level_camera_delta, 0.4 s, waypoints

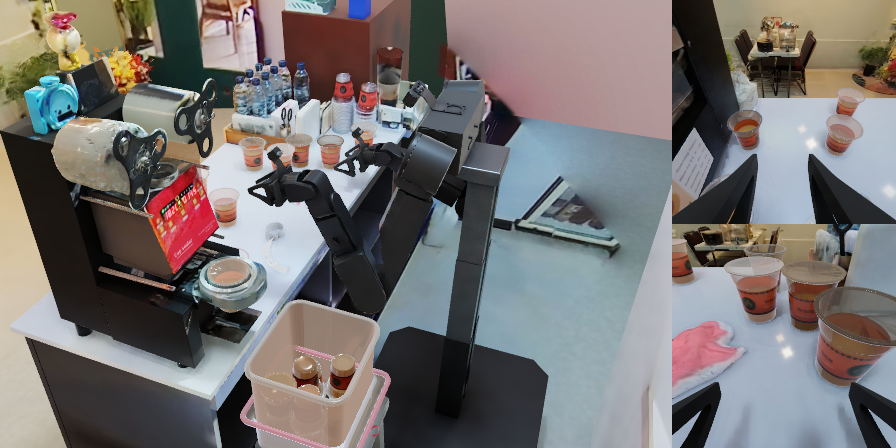R 23 1045 1905, -87 36 35, 38 1 93, 99. L -206 846 1404, -89 26 38, 39 -1 92, 39. Camera 1118, 0 56 83, 100 0 0

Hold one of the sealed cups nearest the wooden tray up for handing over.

R512497521501500501500 L496460437500498505483
